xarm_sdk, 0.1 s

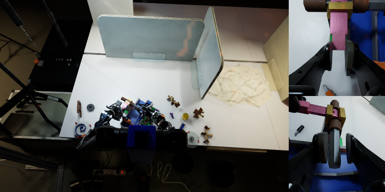R 336 43 138, 55 80 -23, 83 -50 24, 28. L 307 157 137, 58 -33 -74, -50 -86 -1, 20. Camera -200 -13 1278, 48 1 -88, 4 -100 1
right.set_servo_cartesian([335.9, 43.5, 138.4, 133.9, -70.4, 103.3])
right.set_gripper_position(282)
left.set_servo_cartesian([307.1, 157.1, 136.9, -179.6, -42.0, -30.4])
left.set_gripper_position(201)

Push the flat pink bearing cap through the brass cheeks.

right.set_servo_cartesian([318.5, -13.7, 149.6, 152.4, -71.9, 78.4])
right.set_gripper_position(281)
left.set_servo_cartesian([307.0, 156.8, 136.9, -179.6, -42.0, -30.4])
left.set_gripper_position(57)
